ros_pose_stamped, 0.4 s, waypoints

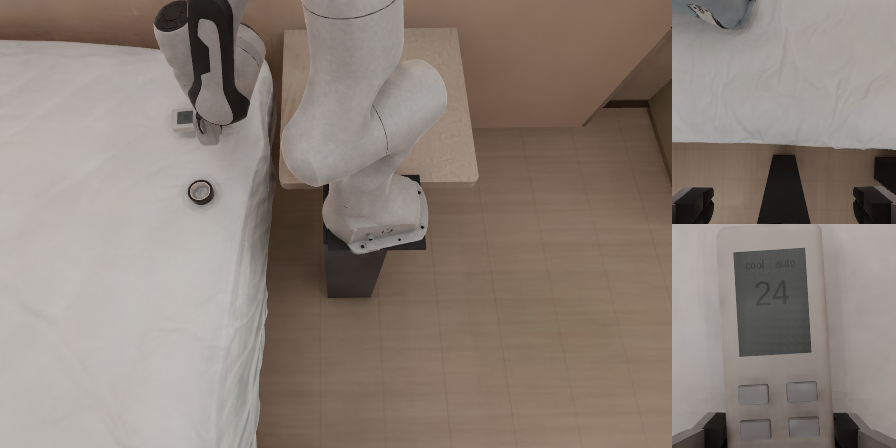R 300 -542 107, -1 -1 -100, 1 -100 1, 52. L 320 331 361, -2 0 -100, 3 -100 0, 78. Camera 47 38 936, -1 -36 -93, -100 1 0
right_pose: {position: {x: 0.3002, y: -0.5424, z: 0.1073}, orientation: {x: 1.000, y: 0.004, z: -0.005, w: 0.004}}
right_gripper: {position: 0.0519}
left_pose: {position: {x: 0.3202, y: 0.3311, z: 0.3612}, orientation: {x: 1.000, y: 0.014, z: -0.012, w: 0.002}}
left_gripper: {position: 0.0780}

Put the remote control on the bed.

right_pose: {position: {x: 0.3127, y: -0.5389, z: 0.0840}, orientation: {x: 1.000, y: 0.001, z: 0.000, w: -0.002}}
right_gripper: {position: 0.0474}
